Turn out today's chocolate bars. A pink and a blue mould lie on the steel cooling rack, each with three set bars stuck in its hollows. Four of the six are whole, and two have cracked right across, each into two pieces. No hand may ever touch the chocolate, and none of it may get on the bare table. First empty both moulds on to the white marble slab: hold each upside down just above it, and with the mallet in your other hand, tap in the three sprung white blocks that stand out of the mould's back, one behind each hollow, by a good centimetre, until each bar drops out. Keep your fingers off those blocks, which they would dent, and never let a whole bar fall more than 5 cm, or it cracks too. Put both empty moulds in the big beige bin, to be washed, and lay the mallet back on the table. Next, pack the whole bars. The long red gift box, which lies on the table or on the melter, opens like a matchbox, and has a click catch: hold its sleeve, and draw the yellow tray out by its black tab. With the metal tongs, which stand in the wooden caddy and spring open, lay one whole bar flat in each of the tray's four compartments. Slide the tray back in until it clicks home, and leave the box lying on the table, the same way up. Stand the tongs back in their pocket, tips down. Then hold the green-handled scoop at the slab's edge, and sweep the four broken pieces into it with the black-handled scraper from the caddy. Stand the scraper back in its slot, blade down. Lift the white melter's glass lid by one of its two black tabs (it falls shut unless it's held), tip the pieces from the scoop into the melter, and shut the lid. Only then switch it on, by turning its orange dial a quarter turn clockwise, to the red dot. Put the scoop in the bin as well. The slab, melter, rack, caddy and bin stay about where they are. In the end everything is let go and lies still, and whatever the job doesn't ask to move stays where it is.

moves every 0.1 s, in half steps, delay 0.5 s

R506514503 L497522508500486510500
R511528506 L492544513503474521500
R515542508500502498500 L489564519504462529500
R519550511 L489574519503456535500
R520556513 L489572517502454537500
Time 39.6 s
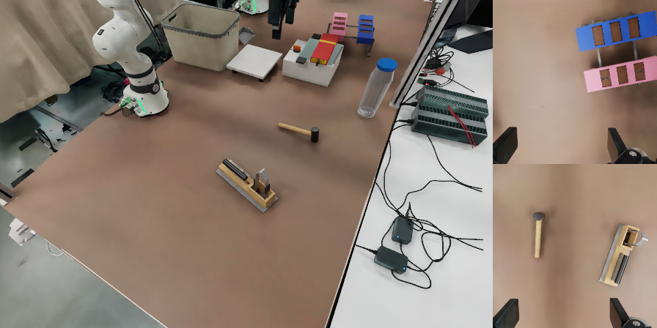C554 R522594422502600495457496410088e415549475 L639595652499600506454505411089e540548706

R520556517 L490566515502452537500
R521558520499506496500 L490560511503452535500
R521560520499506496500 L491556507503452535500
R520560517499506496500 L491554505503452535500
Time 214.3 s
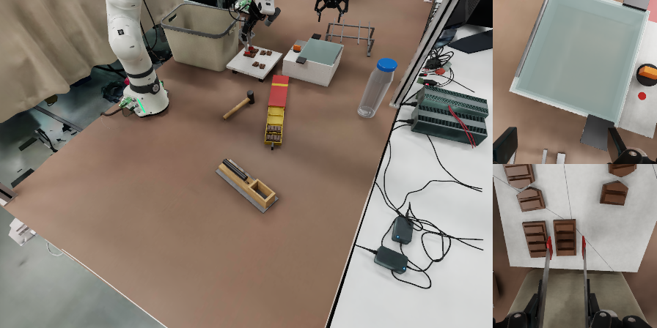C554 R495674570462591517459499409049e429556506 L597668581496595470401501514089e537553685

R504504503
R504508503
R504508503
R504510503
R504514503
R504516503
R506520503
R505522505
R507524505
R507528505
R507528505
R507526507
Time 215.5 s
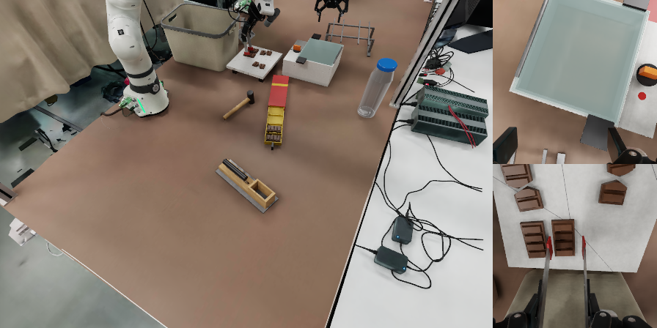C554 R494674570462591516459499409049e429556506 L597668581496595470401501514089e537553685

R507520507
R509518507
R509518507502498500460
R509518507502498500460
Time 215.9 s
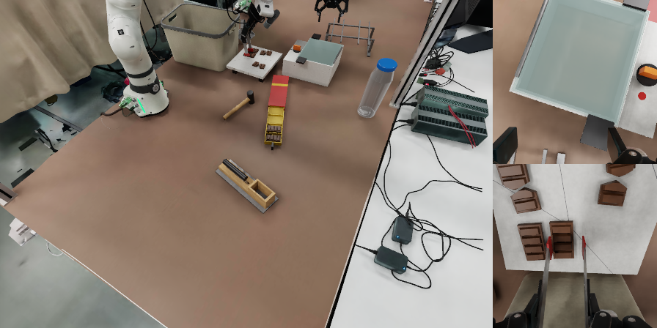C554 R494676570463591516458499409049e429556506 L597668581496595470401501514089e537553685

R507520505502496500460
R507520505502496500460
R507520505502496500460
R507520505500496500460
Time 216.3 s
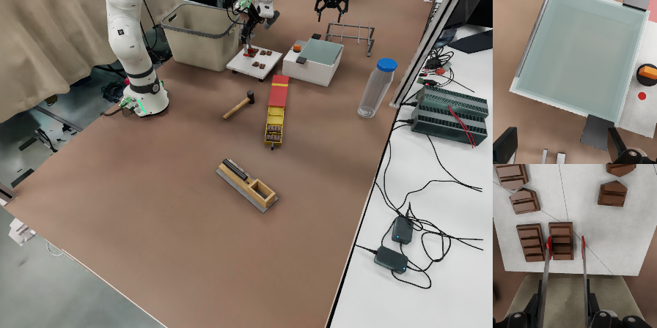C554 R494677570463591517458499409048e429556506 L597668581496595470401501514089e537553685

R507520505
R507520505
R505520505
R505520505
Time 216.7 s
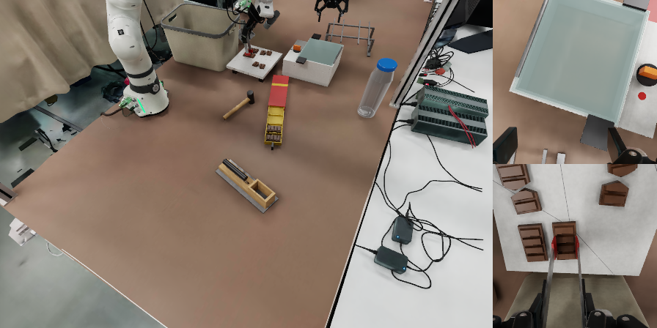C554 R494676570463591517458500409042e429556506 L597668581496595470401501514089e537553685

R505520505
R505520505
R505520505
R505520505
R505498505
R505478505
R514454476500494498490
R520430449499492496490
R523432419499490496490
R522438396496490497460
R518450387494490497460
R512464384494490497460
R508474386494490497490
R504478387494488497490
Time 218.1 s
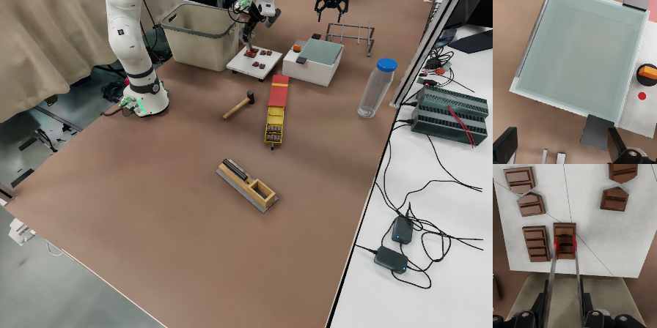C554 R496674568464592517459501409039e428556505 L597668581496595470401501514089e537553685

R504480387492488497490
R504480385492488497490
R504480387494490497490
R505482387494490497490
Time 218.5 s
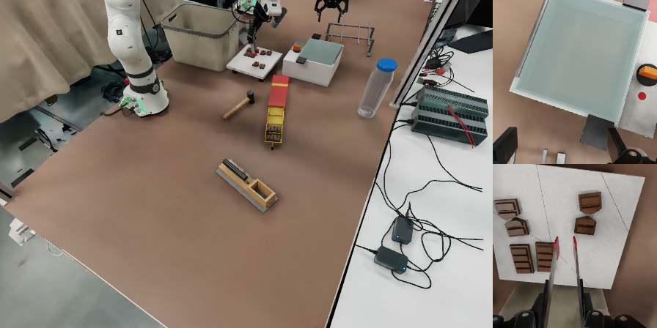C554 R502670555466593517462503407039e426554501 L597668581496595470401501514089e537553685

R505482387494490497490
R505484389494488497490
R507484392495488495490
R507486392495490495490
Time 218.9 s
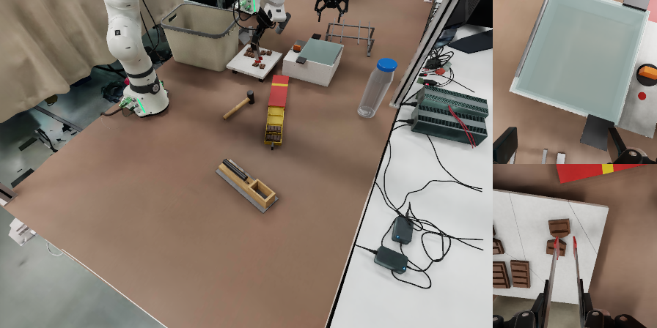C554 R505670540468594514466502406039e426553498 L597668581496595470401501514089e537553685

R509486394495490495490
R511486392495490495490
R515488393493490495490
R516490395493490493490
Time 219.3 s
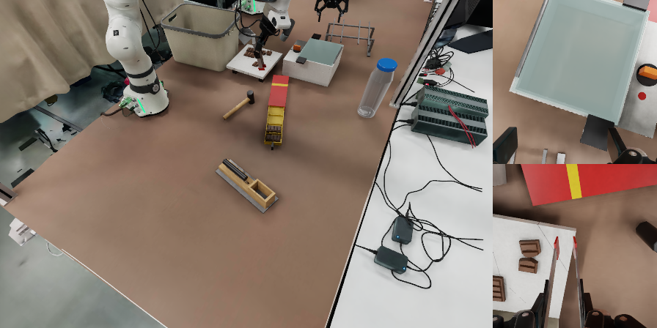C554 R509671525469594513469503405039e426552495 L597668581496595470401501514089e537553685

R520492396495490493490
R522494396495490493490
R524498397495490493490
R527500395495490493490
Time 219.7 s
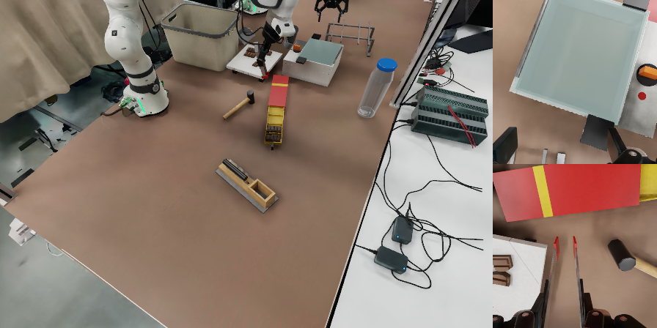C554 R511672511470595511472502404039e426552492 L597668581496595470401501514089e537553685

R529504395495490495490
R530504397495490495490
R533506396495490495490
R534508398493490495490
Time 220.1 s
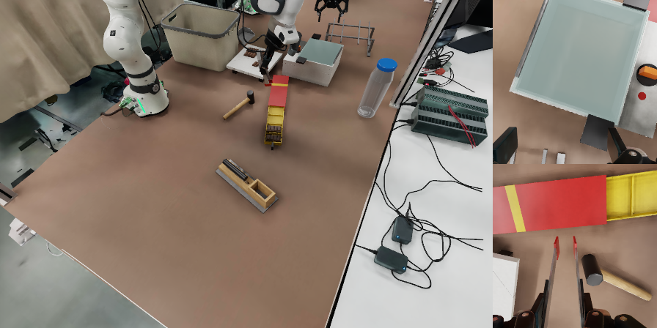C554 R514672497472596509476502403039e426552489 L597668581496595470401501514089e537553685

R533508406493490495490
R528504423494490497490
R519510440494492497490
R514514452494492497490
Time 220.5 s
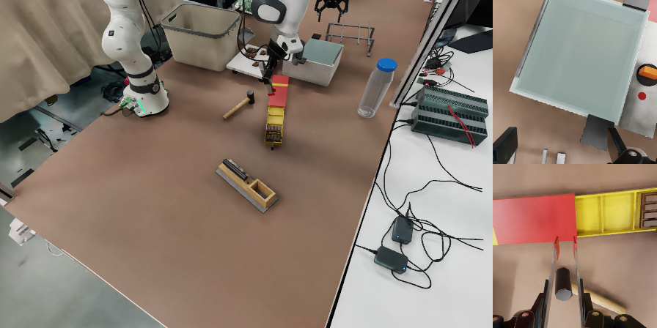C554 R516674483475596508479503402039e428553486 L597668581496595470401501514089e537553685

R510516459494492497490
R508514465494494497490
R505510468496494497490
R503508470496494497490
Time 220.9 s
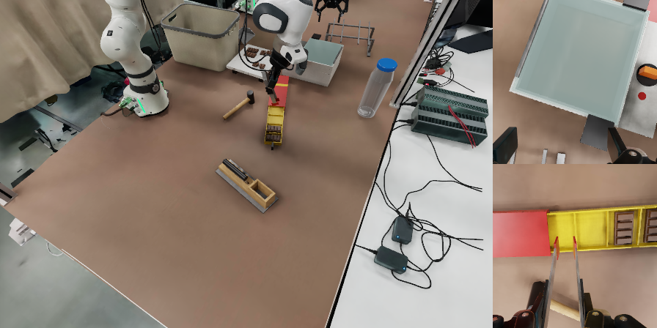C554 R519677471476597506482502402039e431555483 L597668581496595470401501514089e537553685

R500506472496494497490
R498504471496496497490
R496504473496496499490
R496500475496496499490
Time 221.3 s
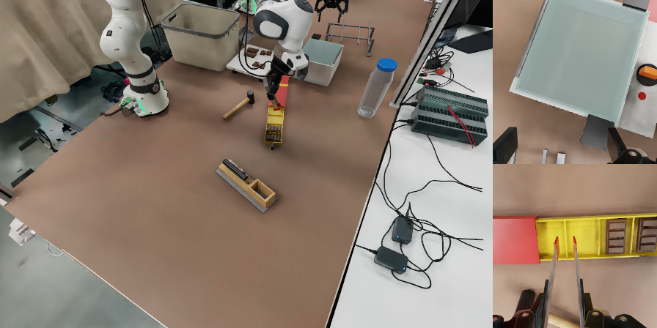C554 R520681467477597505484502401039e433557482 L597668581496595470401501514089e537553685

R497496479496496499490
R499494482494496499490
R501492484494496499490
R500490486496496499490
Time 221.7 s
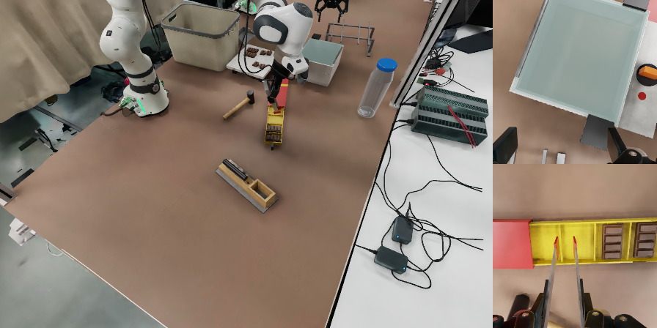C554 R520684465478597505485502401039e434557482 L597668581496595470401501514089e537553685

R500490490
R499490494
R501490496
R500490502
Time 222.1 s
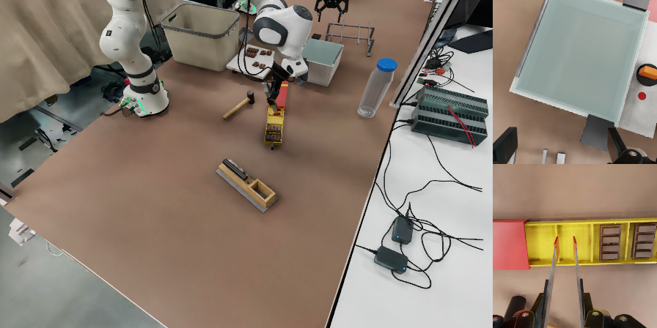C554 R520685464478597505485502401039e434558481 L597668581496595470401501514089e537553685

R499492504
R499496504
hold
R496500501
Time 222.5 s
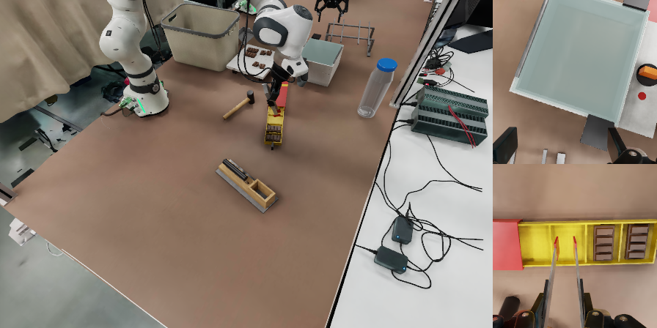C554 R520685462478597503487500401039e434558481 L597668581496595470401501514089e537553685

R496502499
R496502499
R496502501
R496502501
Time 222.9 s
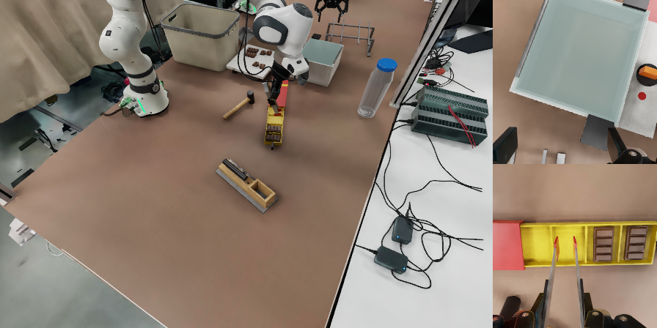C554 R521683462479598503487500401039e433557481 L597668581496595470401501514089e537553685

R496502501
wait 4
R496474512500502500490
R494450523500504502490
R490442551499508504514
R486440575499510504511
R486450591499512504511
R482464600499512504505
R478474602499514504500
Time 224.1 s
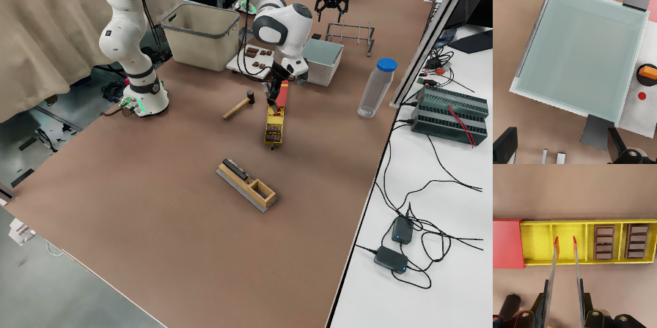C554 R520683463478597503487500401039e433557481 L597668581496595470401501514089e537553685

R476480602501516504500
R474482603501516504500
R476482603503516505500
R475482605504516503500
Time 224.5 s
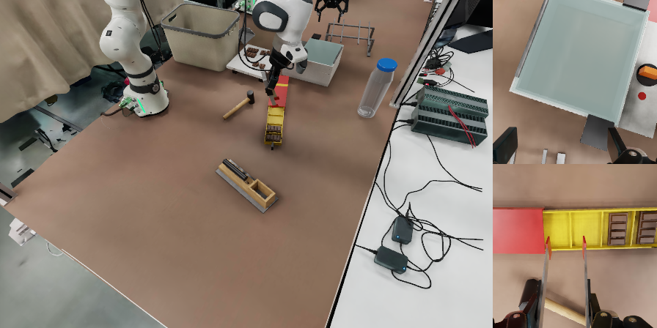C554 R518675472476597504486500401051e429554483 L597668581496595470401501514089e537553685

R475482605504516503500
R473482605503518505500
R473482605503518505500
R475482605503518505500
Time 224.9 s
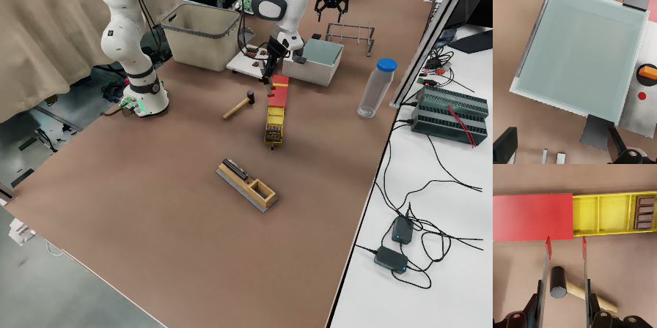C554 R515673486473596503483499402051e427553487 L597668581496595470401501514089e537553685

R475484605503516505500
R475484605503516505500
R475484605503516505500
R475482605503518507500
